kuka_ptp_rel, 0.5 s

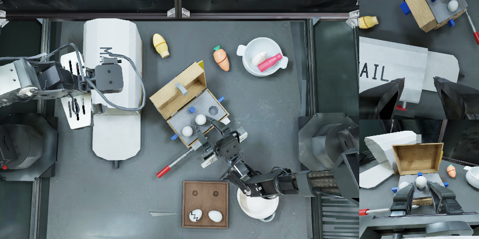R joints 20 20 43 -95 69 152, 68 -71 90, 78 55 -29, 58 -82 0, 30. L joints 23 -19 22 -4 70 13, 113 177 239, 4 -29 -96, -98 -18 1, 41. Camera -8 0 851, 11 -1 -99, 0 -100 1

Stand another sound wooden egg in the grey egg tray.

R: PTP_REL {A1 -0.17, A2 1.50, A3 -0.05, A4 -0.72, A5 0.09, A6 1.55}
R: GRIP(0.0)
L: GRIP(42.0)
